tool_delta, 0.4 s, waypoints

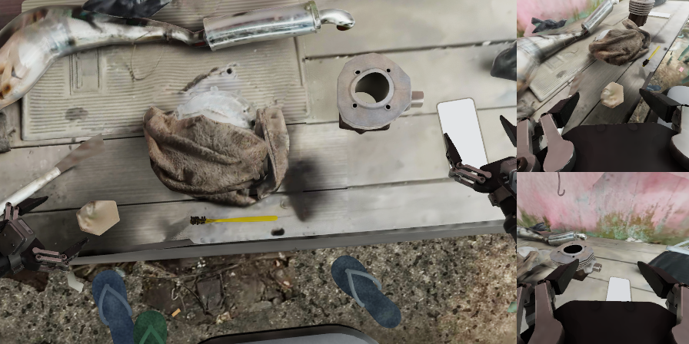R 362 958 296, -30 24 92, 95 -2 31, 100. L -331 1025 147, 52 65 55, 72 0 -69, 100. Camera 1119, 0 98 22, 100 0 0

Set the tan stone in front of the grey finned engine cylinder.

L461514570489497509500
